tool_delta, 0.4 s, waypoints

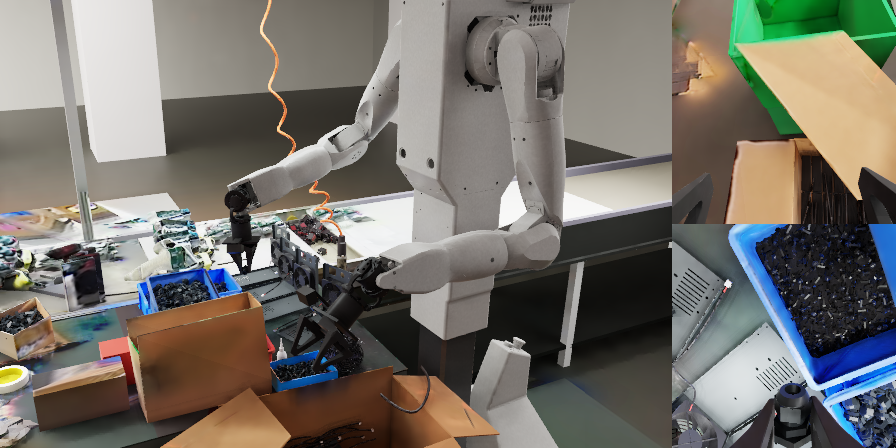R -266 778 1749, 6 99 -10, -99 7 9, 21. L -57 683 1109, -64 61 -47, -48 15 86, 89. Base. Head -20 60. Camera 958, 0 34 94, 100 0 0

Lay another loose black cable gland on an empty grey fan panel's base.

R433476563488501506484 L500500500500500500499
